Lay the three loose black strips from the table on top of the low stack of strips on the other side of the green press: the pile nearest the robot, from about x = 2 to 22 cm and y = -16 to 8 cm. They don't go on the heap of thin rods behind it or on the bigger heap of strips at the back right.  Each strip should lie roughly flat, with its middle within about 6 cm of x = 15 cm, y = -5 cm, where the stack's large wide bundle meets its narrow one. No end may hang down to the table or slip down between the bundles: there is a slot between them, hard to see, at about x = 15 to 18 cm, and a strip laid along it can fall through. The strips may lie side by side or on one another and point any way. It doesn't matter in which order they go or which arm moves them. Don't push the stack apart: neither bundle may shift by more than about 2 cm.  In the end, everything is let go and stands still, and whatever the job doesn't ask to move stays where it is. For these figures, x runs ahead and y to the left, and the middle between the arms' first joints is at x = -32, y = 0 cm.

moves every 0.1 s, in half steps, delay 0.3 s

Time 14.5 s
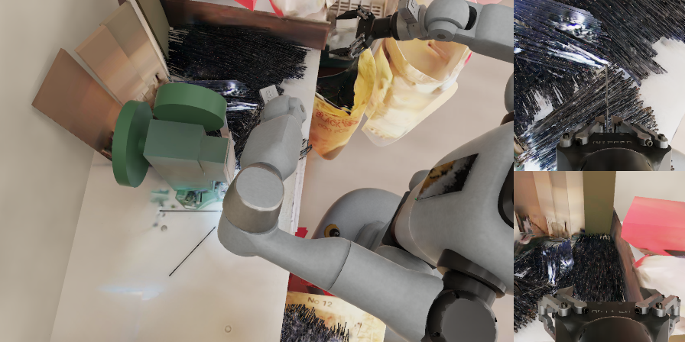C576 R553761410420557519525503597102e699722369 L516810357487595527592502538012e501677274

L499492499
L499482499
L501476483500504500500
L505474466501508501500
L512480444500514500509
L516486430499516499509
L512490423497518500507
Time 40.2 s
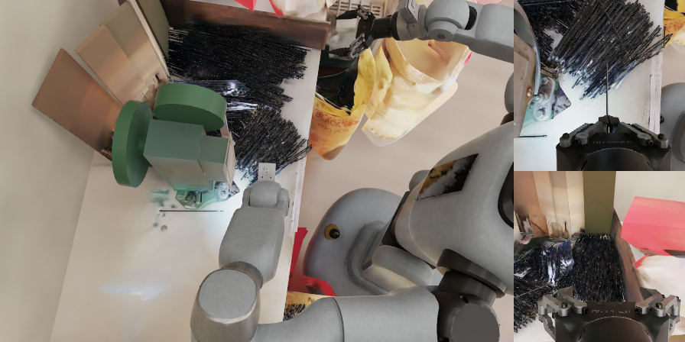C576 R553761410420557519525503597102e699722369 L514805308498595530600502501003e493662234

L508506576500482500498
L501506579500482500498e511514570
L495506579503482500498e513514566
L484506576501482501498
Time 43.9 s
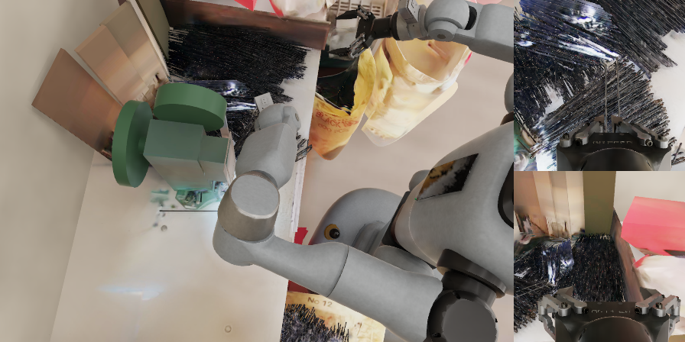C576 R553761410420557519525503597102e699722369 L513811352487595527592502538012e500675271

L499470490503492500500
L497464479504484502500
L500474457508474503512
L504484444511468504512
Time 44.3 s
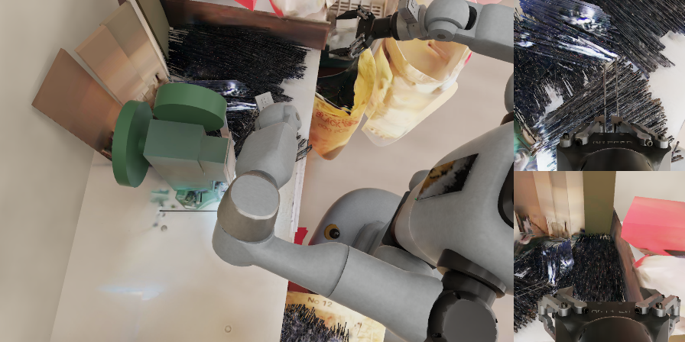C576 R553761410420557519525503597102e699722369 L513809352486595527592502539012e499674269

L507496427510468502508
L505502427510470502500
L502508424510470502500
L501512422508470503500
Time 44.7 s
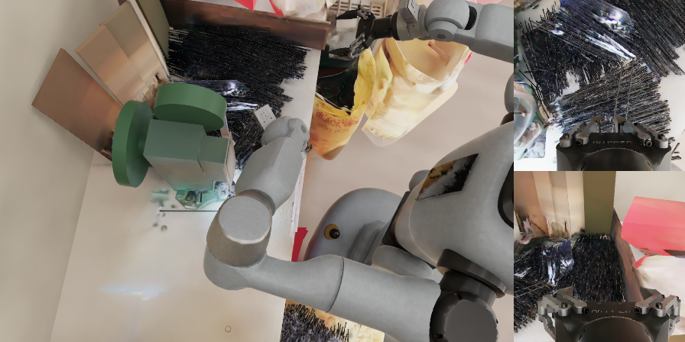C576 R553761410420557519525503597102e699722369 L511804344478593530582501557022e496672260

L498514425507470505500
L495514427507472505500
L490514429508472506500e497504476
L487516428507472507500e500502484
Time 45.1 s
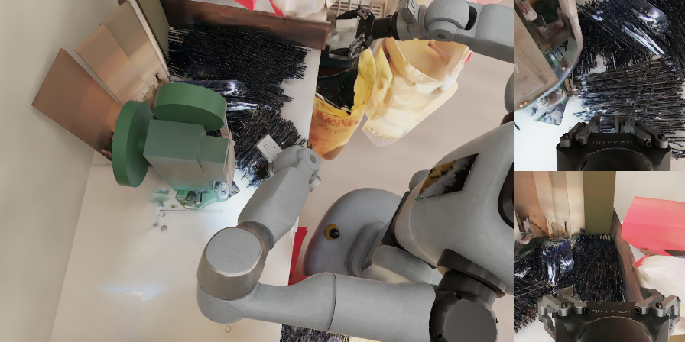C576 R553761410420557519525503597102e699722369 L510805331468589531567498574023e493674248

L482516431504474507500
L476516433505472506500
L472518434505472506500
L469518437502472506500
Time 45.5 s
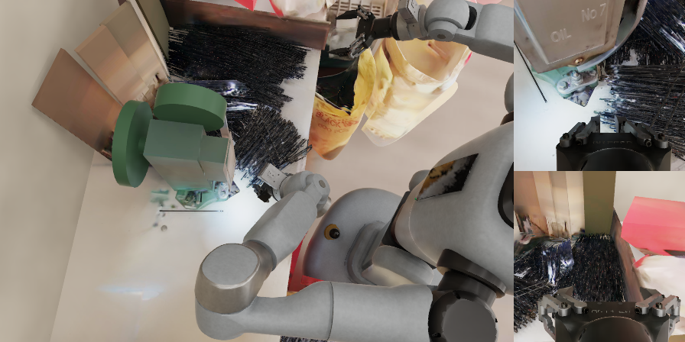C576 R553761410420557519525503597102e699722369 L506808319457586529550496586023e492676243

L458518444501472507500
L451520450502472506500
L443520460502474506500
L444516472501478504500
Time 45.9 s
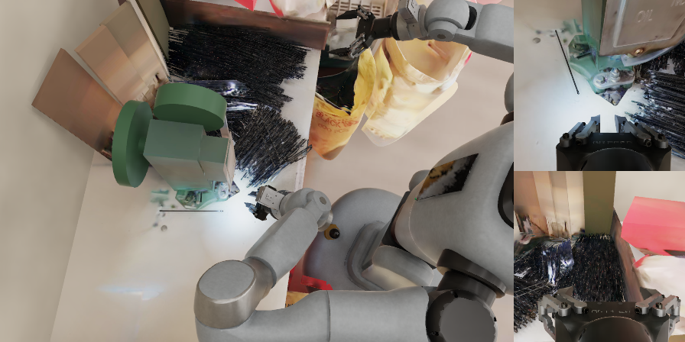C576 R553761410420557519525503597102e699722369 L500811307448582522532494595023e492680237

L457508487501484504500
L462504493501488504500
L468506497500490503500
L469504498500490500500
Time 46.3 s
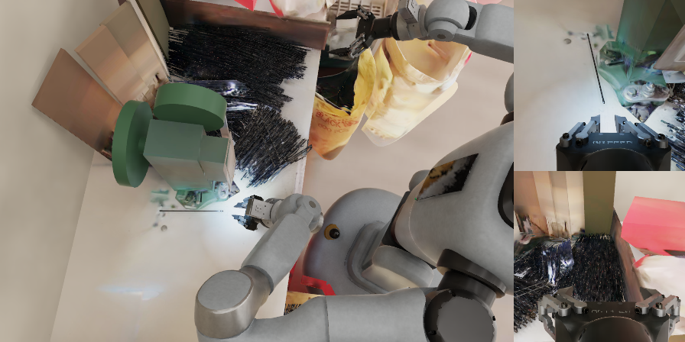C576 R553761410420557519525503597102e699722369 L490814301442580514516494599023e492684233

L473504497500492500500
L483502499
L487504501
L489502502500498500500
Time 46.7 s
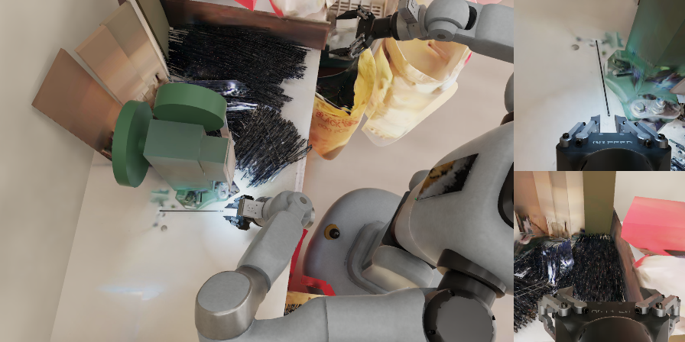C576 R553761410420557519525503597102e699722369 L484815300441580511510494599023e492685233

L486502502
L487502501500496500500
L487502501
L487502501500496500500e501496510
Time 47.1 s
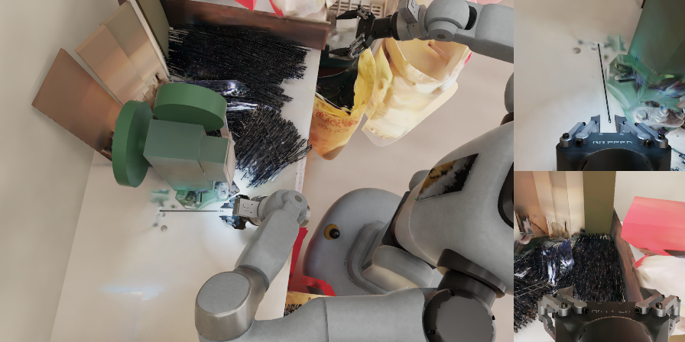C576 R553761410420557519525503597102e699722369 L481815300440580510508494599023e492685232

L493502501e501496510
L494498502
L496498501
L496498501
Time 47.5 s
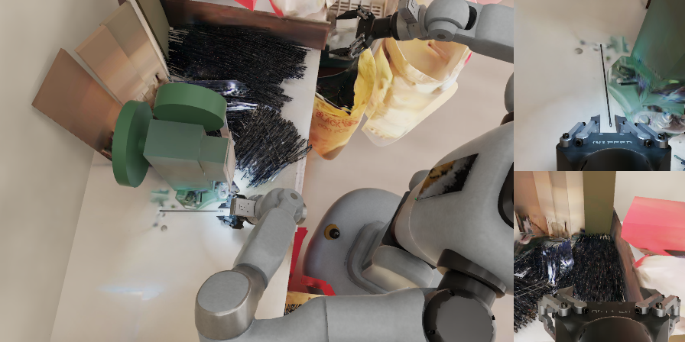C576 R553761410420557519525503597102e699722369 L479816300441580508505494600023e492686233

L496498501
L496498501
hold
hold
hold
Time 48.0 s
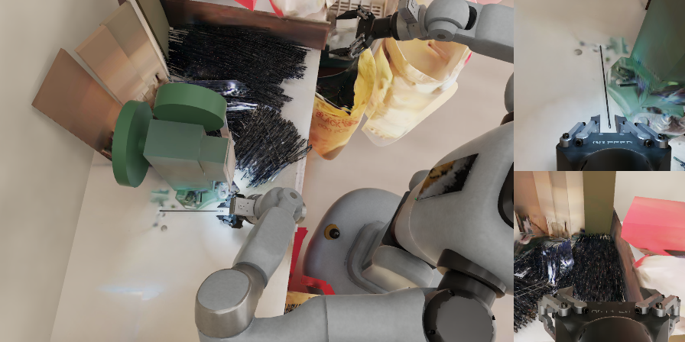C576 R553761410420557519525503597102e699722369 L479816301440580508505494600023e492685233

hold
L499504499
L499508499
L500510497
L503512497
L501514499
L501510499
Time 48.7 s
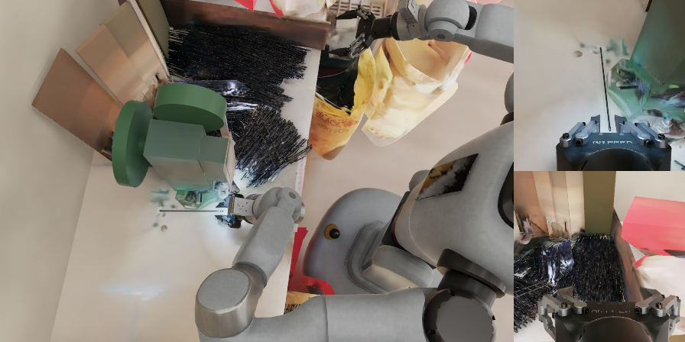C576 R553761410420557519525503597102e699722369 L478816301440579508505494600023e492686233

L501508499
L503506500
L503508500
L503508500
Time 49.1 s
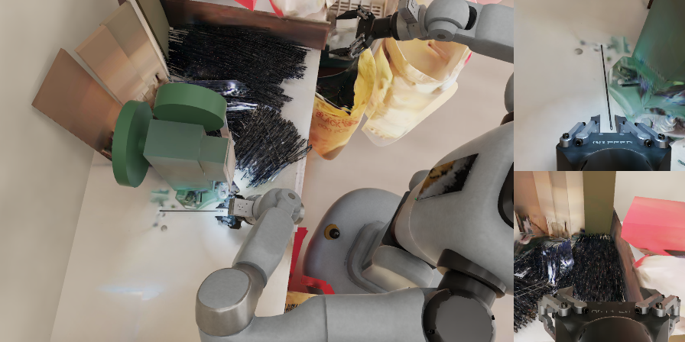C576 R553761410420557519525503597102e699722369 L478818301440580508505494600023e492687234

L503508500
L503508500
L503508500
L503508500
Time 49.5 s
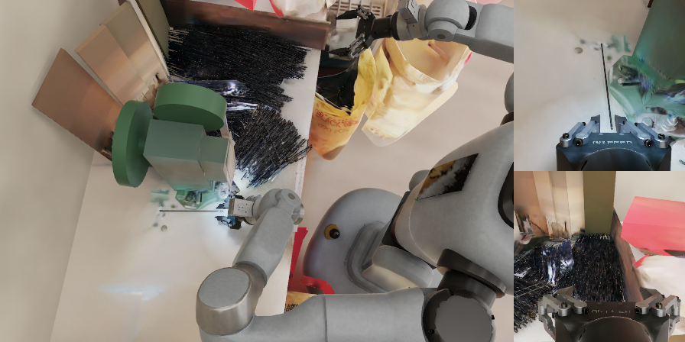C576 R553761410420557519525503597102e699722369 L478819300440580508505494600023e492687234

L504510499
L500500500
L500500500500500500500
L501500499
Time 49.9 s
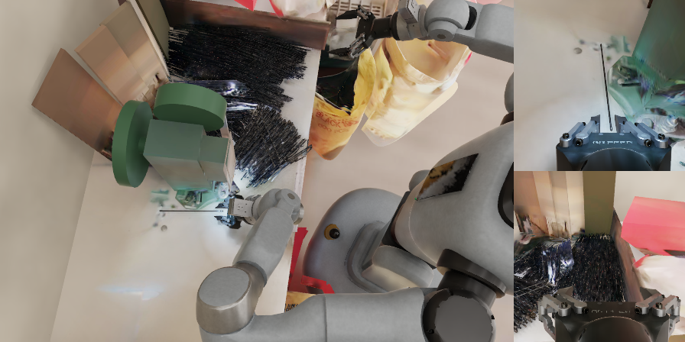C576 R553761410420557519525503597102e699722369 L477819301439579508505494600023e492688234

hold
hold
hold
L501504499500500500495
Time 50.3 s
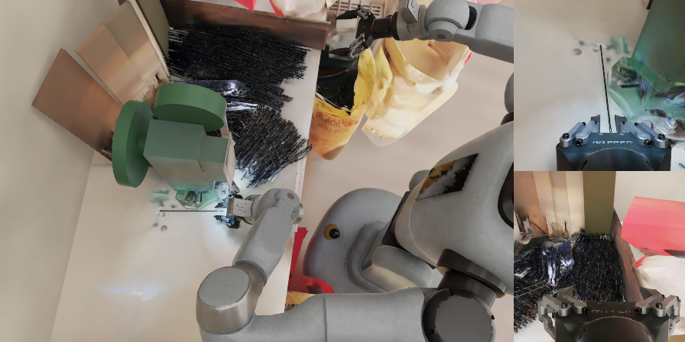C576 R553761410420557519525503597102e699722369 L477819301439579508505494600023e492688234

L501506499500500500495
L503506497500500500493
L503506500500500500495
L503506500499500499494
L503506500
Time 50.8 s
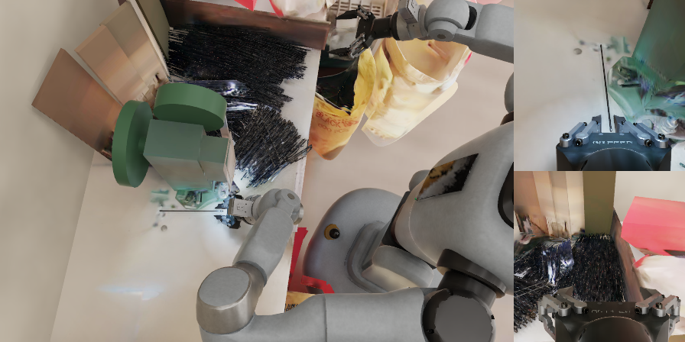C576 R553761410420557519525503597102e699722369 L477819301439579508505493600019e492688234

L504504499499500499485
L504504499499500499487
L503504500500500500493
hold
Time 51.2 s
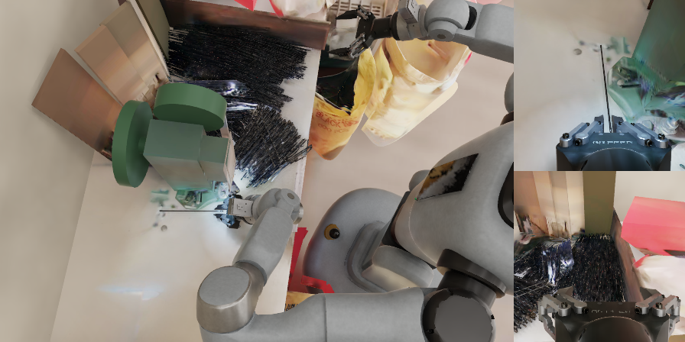C576 R553761410420557519525503597102e699722369 L477820301439579508505494600010e492688235

hold
hold
L504498496
L505492493500502500498
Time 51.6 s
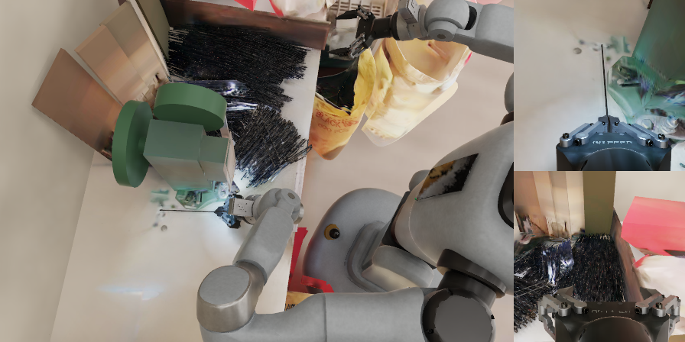C576 R553761410420557519525503597102e699722369 L477820301439579508505494600003e492688235

L509492486499506499498
L511492482500508500498
L523494472501512501498
L535498458500518500498
L540498449500522497498
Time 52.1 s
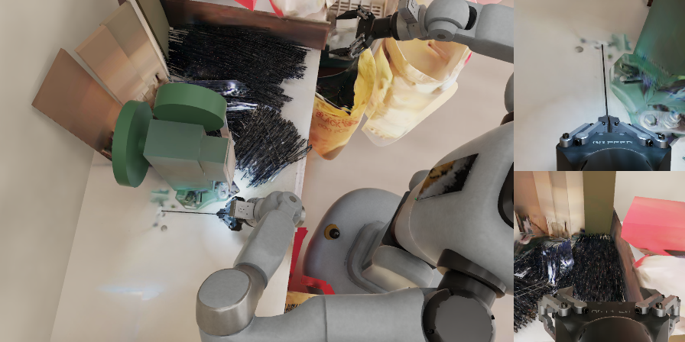C576 R553761410420557519525503597102e699722369 L479819299440579509507494600003e492687233

L540496451501522499498
L540496451500522500498
L543498452500524500498
L532498458500520500498
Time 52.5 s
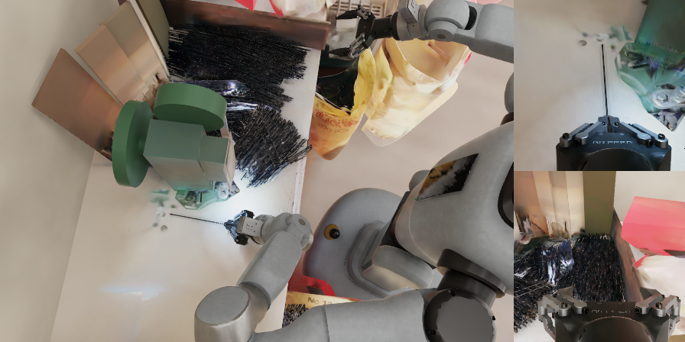C576 R553761410420557519525503597102e699722369 L485819291441579517521494598003e493684226

L528498465500516500498e509494450
L512494487500510500514e507500462
L505500490499500499512
L498498504501500499509
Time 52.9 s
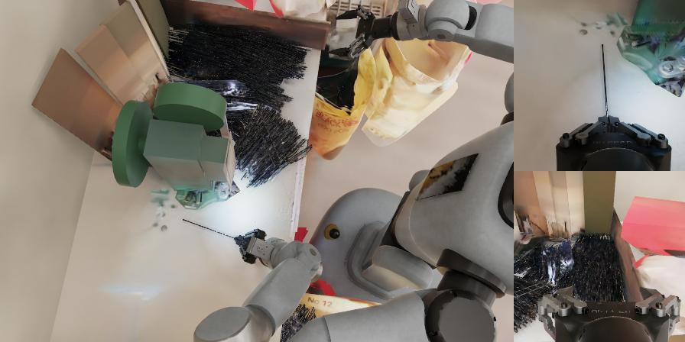C576 R553761410420557519525503597102e699722369 L493819281445579526536494593003e493681219

L497496503
L497496503
L496496504
L497498503
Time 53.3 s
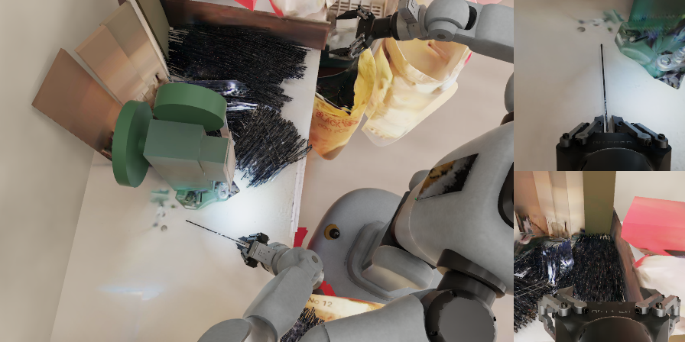C576 R553761410420557519525503597102e699722369 L494819279446580528538494592013e494681215

L490490506496500496509
L484482509492500491509
L460476522491500487506
L452484524487500482500
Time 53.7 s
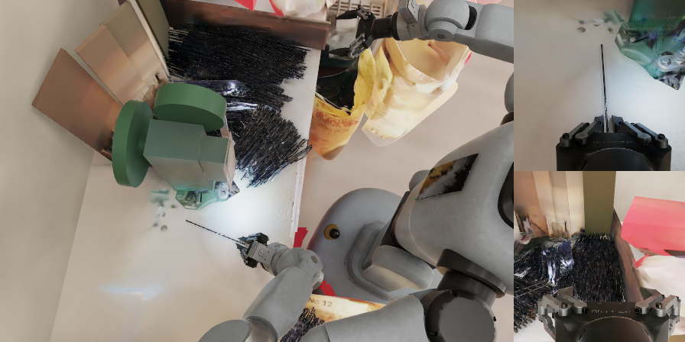C576 R553761410420557519525503597102e699722369 L494819279447580527538494592014e494680214

L452486521492500491500
L459490520496500496500
L470500511493500493500
L461494519495500494500
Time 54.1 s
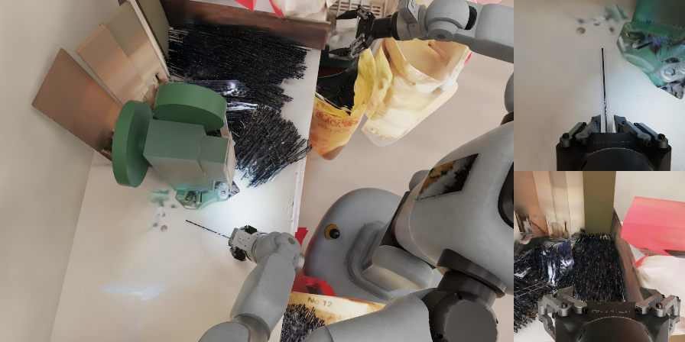C576 R553761410420557519525503597102e699722369 L488816282455587520538498593021e494673214

L466494516495500494500
L481498509
L483498507
L487502506497500497500
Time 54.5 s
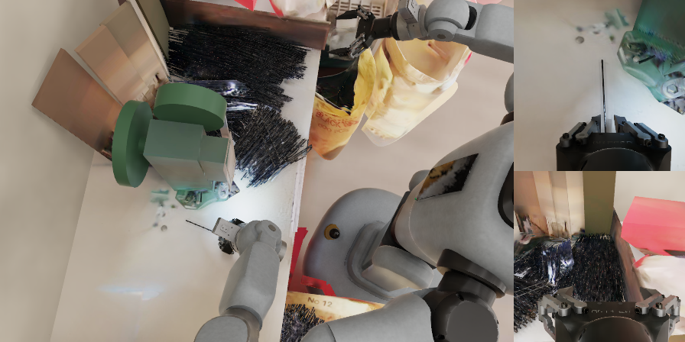C576 R553761410420557519525503597102e699722369 L483815285460590516538500593021e494671216

L485502508e497492518
L484498509499502499500
L486500502
L487502501497500497500
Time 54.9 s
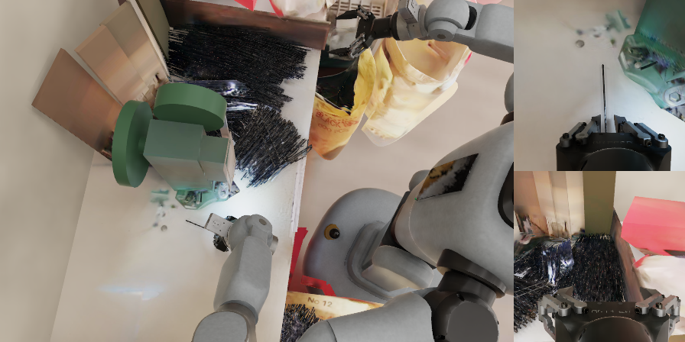C576 R553761410420557519525503597102e699722369 L480815286462592514538501593021e494670218

L490502504
L490500506
L496500504
hold
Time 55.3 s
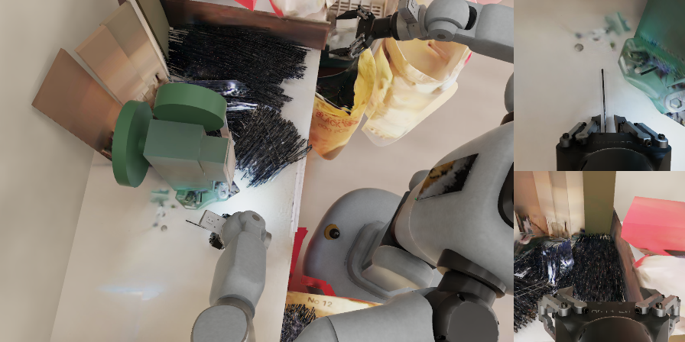C576 R553761410420557519525503597102e699722369 L478815287464592513538502592021e494669220

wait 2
L501504499
L502508496499498499500
L502510496
L502510496
L502510493500498500500
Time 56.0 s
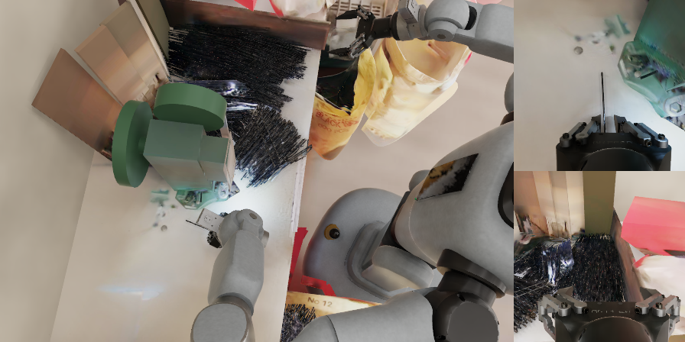C576 R553761410420557519525503597102e699722369 L477815287464592513538502592021e493669221

L502508493
L502510493500496500500
L502510493
L502510493
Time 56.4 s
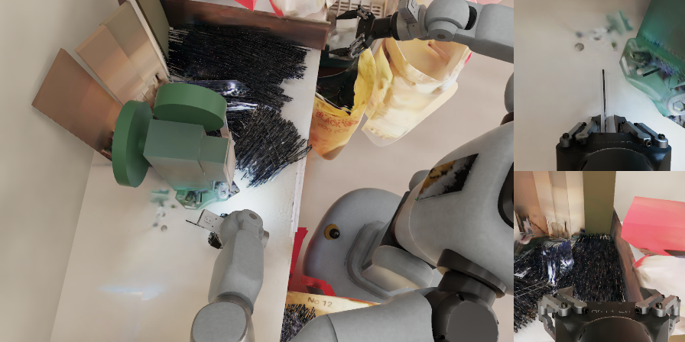C576 R553761410420557519525503597102e699722369 L477817287464593512537502593021e493670221

L499506496
L499508496
L500508497
L501508499
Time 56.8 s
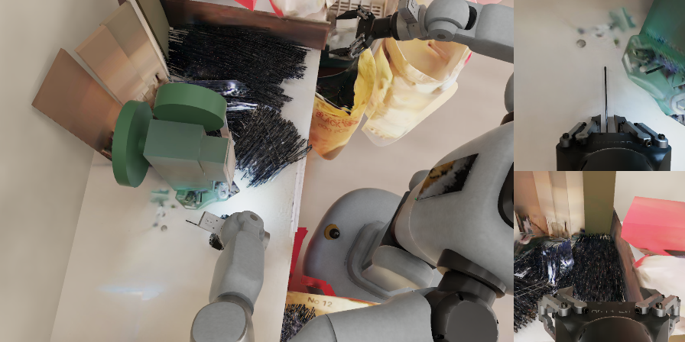C576 R553761410420557519525503597102e699722369 L477818286464593512536502593021e493672221

L500506500
L500508500
L500500500
L500500500
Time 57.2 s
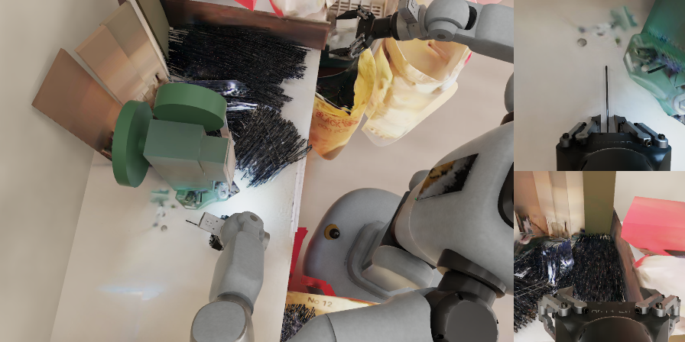C576 R553761410420557519525503597102e699722369 L477819286464593512535502594021e493672221

hold
hold
hold
hold
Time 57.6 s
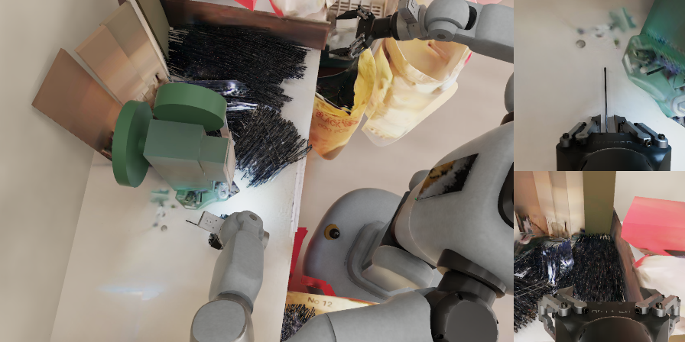C576 R553761410420557519525503597102e699722369 L477819287464592512536502593021e493672222

L500502497500500500496
L500506497
L500508500500500500491
L500508500500500500493
L503508497500500500484
L504504496500500500487
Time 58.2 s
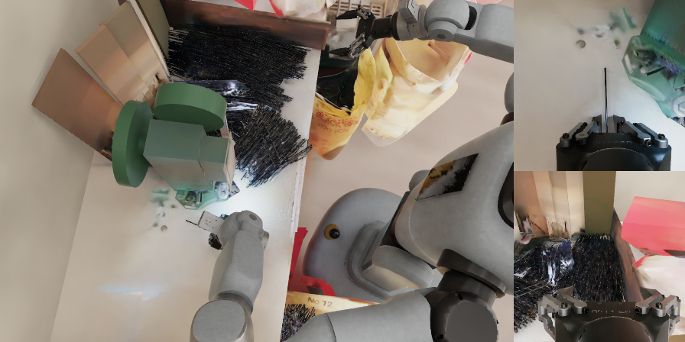C576 R553761410420557519525503597102e699722369 L476819287464592512535502594018e493672222

L504502496500500500493
L506502498
L503502497
L503502497
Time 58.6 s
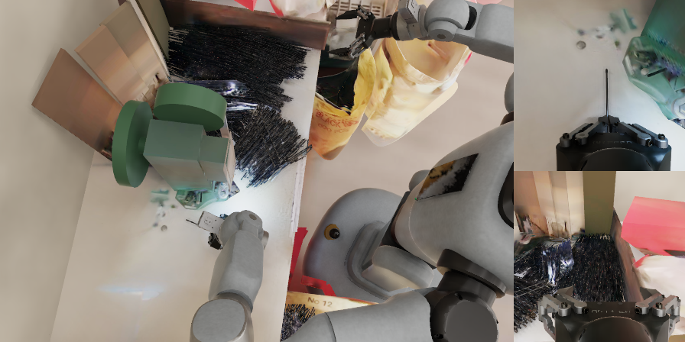C576 R553761410420557519525503597102e699722369 L476819287463592512535502594003e493673222

L500494497
L500482497
L497458500
L496440501
L499460501
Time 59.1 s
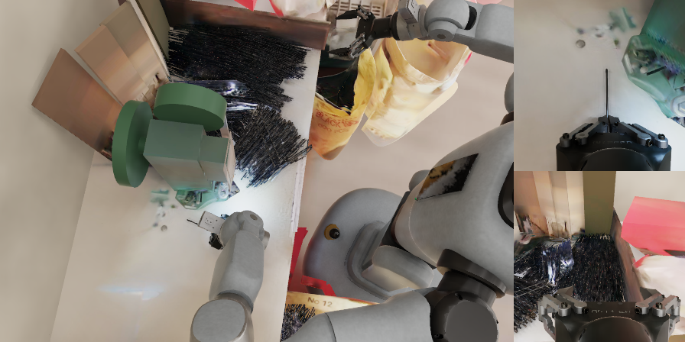C576 R553761410420557519525503597102e699722369 L477819287464592512535502594003e493672222

L501490501
L501506499
L499506499
L500500500
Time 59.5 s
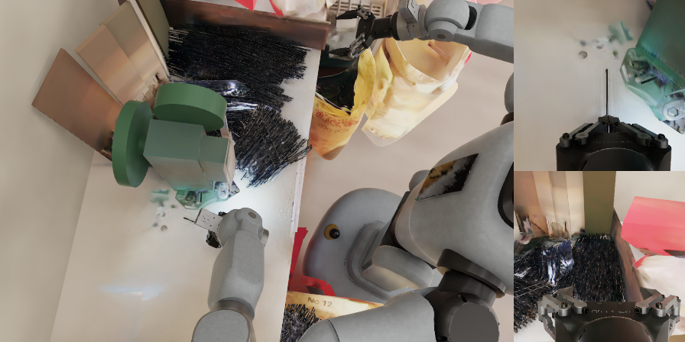C576 R553761410420557519525503597102e699722369 L476811287463592512535501594003e494667218

L500500500
hold
hold
hold
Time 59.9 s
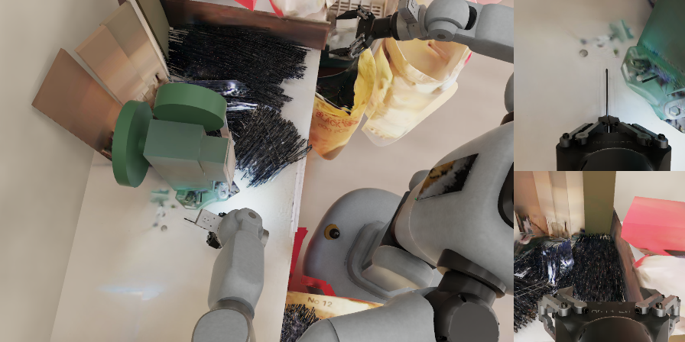C576 R553761410420557519525503597102e699722369 L476812287463592512535502594003e494667218

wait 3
L516488500500502500498
L533476501500506500498
L554474503500510500498
L568478504500512500498
L576482508499512499498
L576482510499514499498
L574484517500516500498e498502504
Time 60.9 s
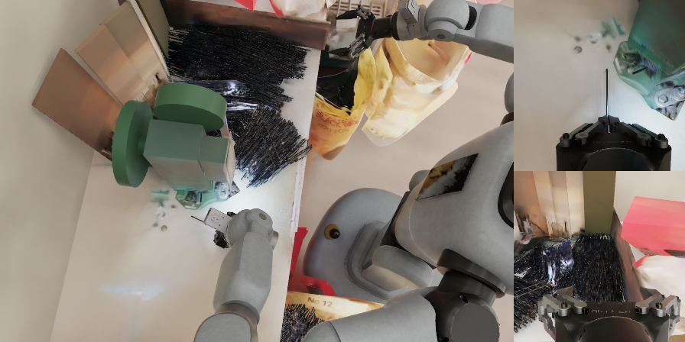C576 R553761410420557519525503597102e699722369 L483808287464592514539502592003e495665217

L574486520500518500498e497506508
L575488530501518499498
L570490537500520500498
L564492545499522499498
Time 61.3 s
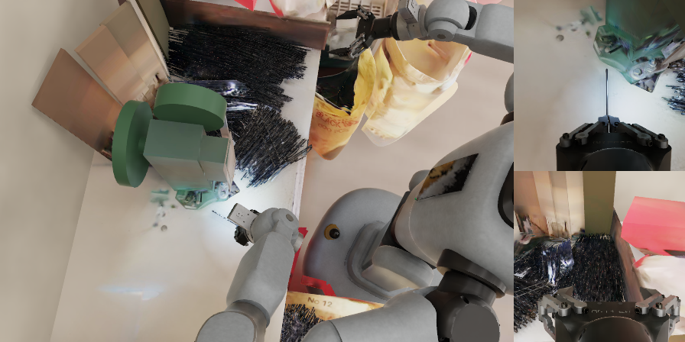C576 R553761410420557519525503597102e699722369 L497805289465592517548502588003e495664219

L556492552499522499498
L542492559500522500498
L537496563500524500498
L522498571500522500498
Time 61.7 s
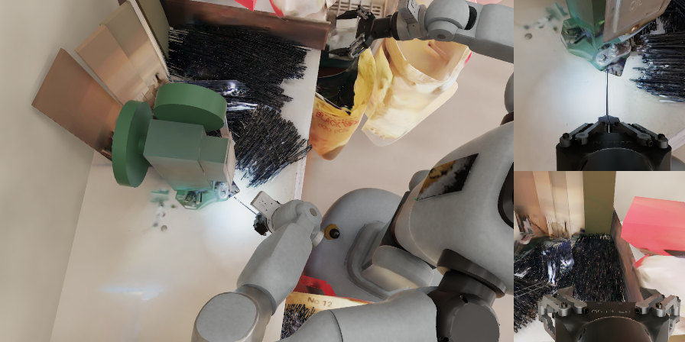C576 R553761410420557519525503597102e699722369 L510803296468592521560502580003e494664226

L512500574500522500498e498512547
L501502577501520501498e500512543
L498504576503518500498
L491504577501518501498
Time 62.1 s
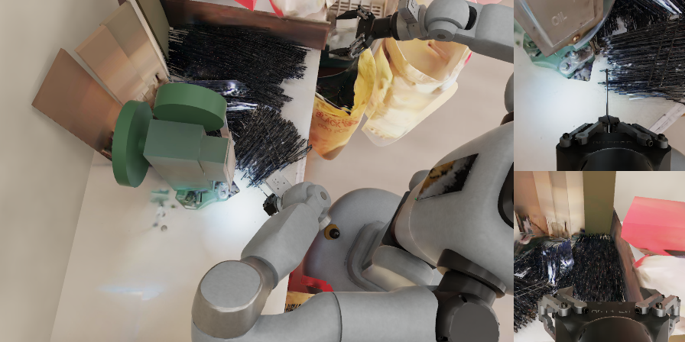C576 R553761410420557519525503597102e699722369 L517802308473593526573502569003e493664237

L484506576501518501498
L482508577500518500498
L478508575500516500498
L477508576501514501498
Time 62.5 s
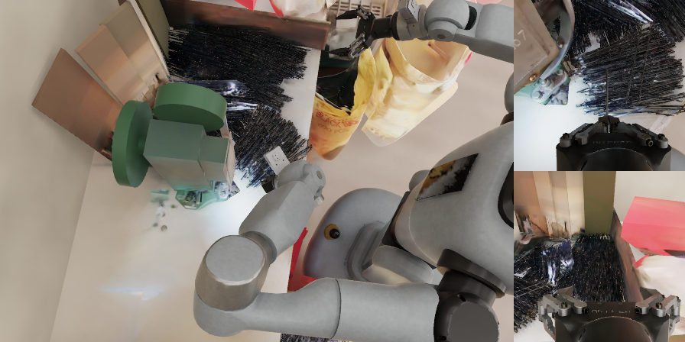C576 R553761410420557519525503597102e699722369 L517803322477593530582502558003e494666247

L476510569501512501498
L483508544501508501498
L484508536501506501498
L489512533500508500498
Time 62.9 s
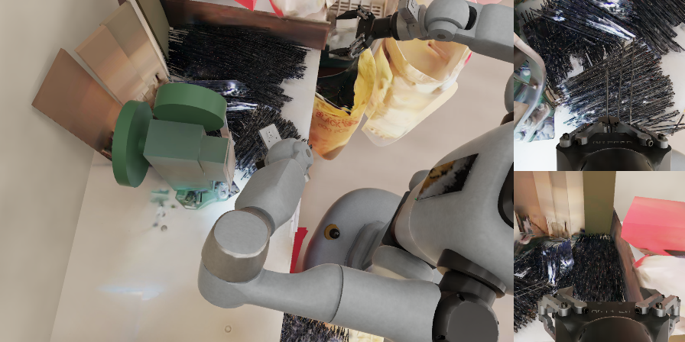C576 R553761410420557519525503597102e699722369 L514805336481593532588502548003e495668256

L488510537500508500498e502522514
L487506530e499522508
L493504522500502500498
L496506517
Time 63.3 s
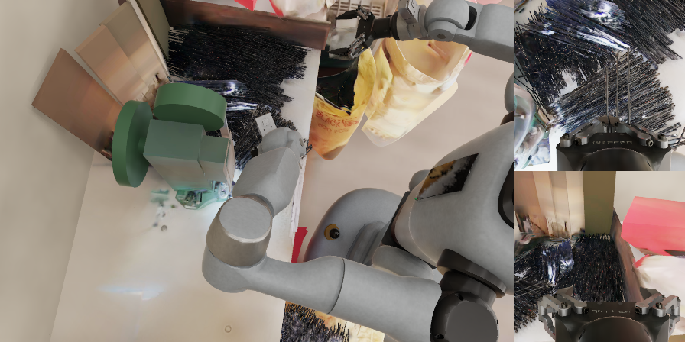C576 R553761410420557519525503597102e699722369 L511807343482593533591502542003e496670261

L498508515501504501498
L498510513
L498510510
L497508508
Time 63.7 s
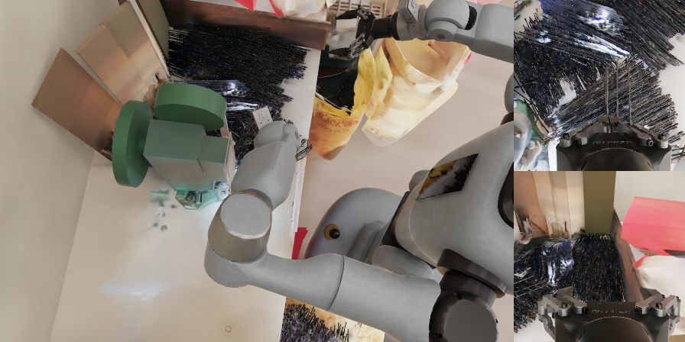C576 R553761410420557519525503597102e699722369 L509808347483593534591502541003e497672263

L497508508500502500498
L498508507
L498506504
hold
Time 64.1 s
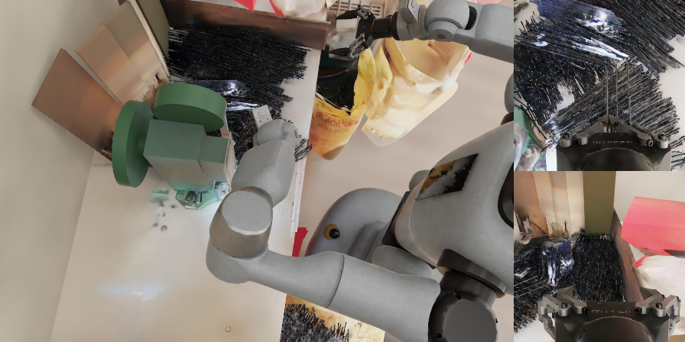C576 R553761410420557519525503597102e699722369 L509810349483592535592502540003e497674264

hold
hold
hold
L501502499500502500514
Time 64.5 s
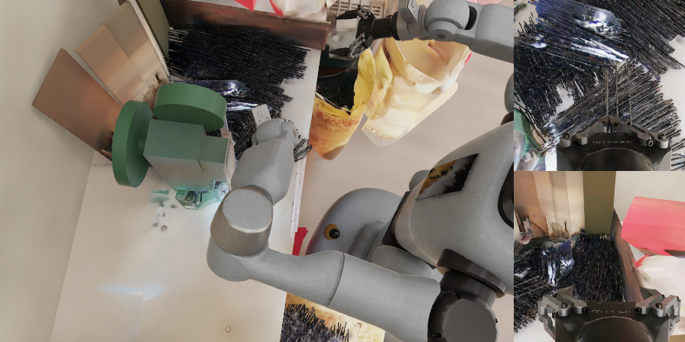C576 R553761410420557519525503597102e699722369 L509811350483592535592502539003e497674265

L500500500500502500511
L499500499500500500508
hold
hold
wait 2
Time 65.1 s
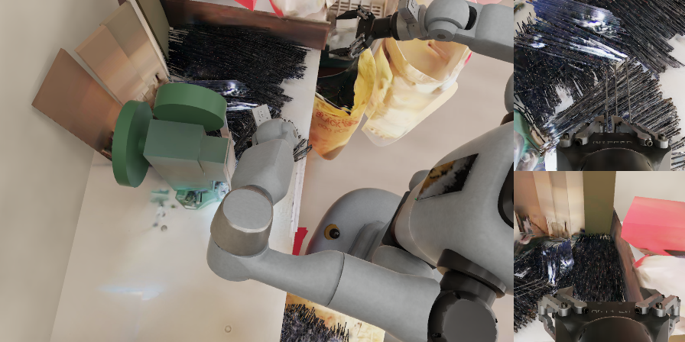C576 R553761410420557519525503597102e699722369 L509811350483592535592502538012e497675265

L500490500
L500482500
L509458489500500500512
L518440481500500500512
L538432464500502500524
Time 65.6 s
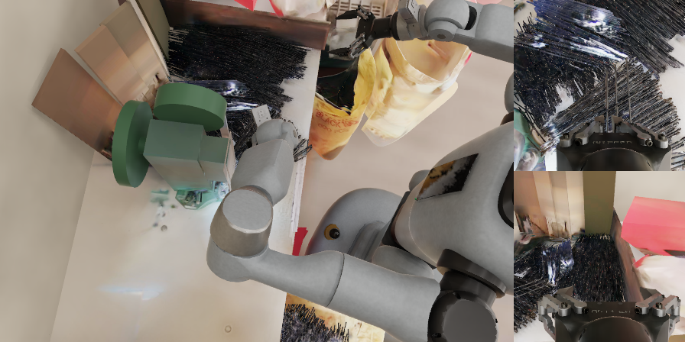C576 R553761410420557519525503597102e699722369 L509810350483592535592502538012e497673264

L554434450500502500518
L559446446500502497512e491474444
L554456452e490484450
L531476472
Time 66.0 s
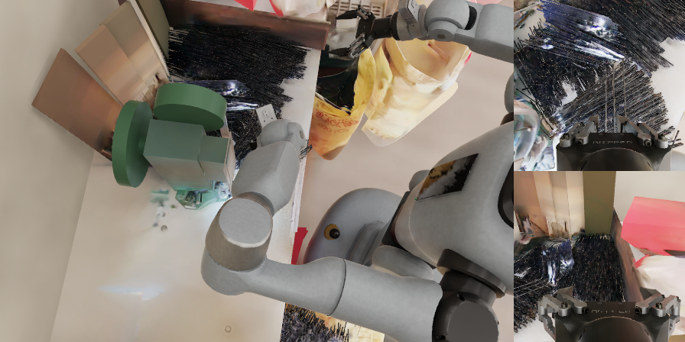C576 R553761410420557519525503597102e699722369 L512799344482592534592503539032e496666258

L517490495
L503496503
L500496503
L500498503
